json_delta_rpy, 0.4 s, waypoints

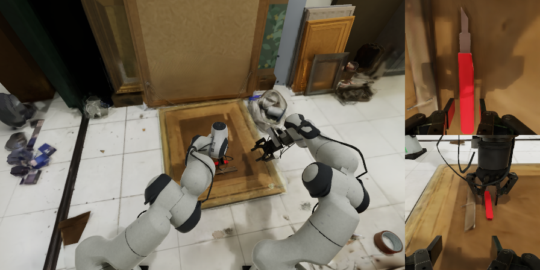R 600 -340 154, -19 80 -57, 97 22 -1, 71. L 613 -142 57, 2 -8 -100, 98 20 0, 37. Camera -44 -19 1165, 62 -1 -79, 0 -100 1

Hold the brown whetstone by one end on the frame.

{"right": {"position": {"x": -0.1, "y": -0.1, "z": 0.1}}, "left": {"position": {"x": -13.2, "y": 26.4, "z": 79.1}, "rotation": {"roll": 0.7, "pitch": 0.6, "yaw": -0.3}, "grip": 0.66}}
